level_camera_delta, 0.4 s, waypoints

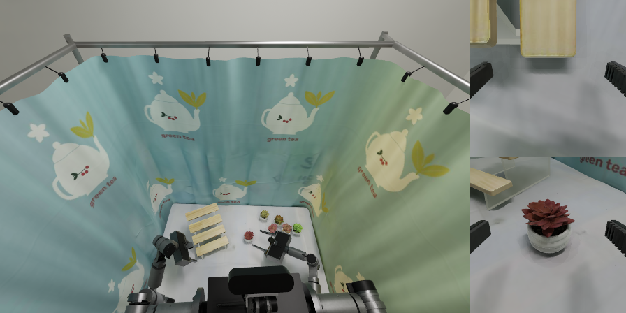R 139 1168 461, -79 38 48, 53 1 85, 92. L -236 1186 388, 34 93 14, 39 0 -92, 92. Camera 1250, 0 72 70, 100 0 0

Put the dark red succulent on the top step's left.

R495517503501500500486 L500500500500500500481
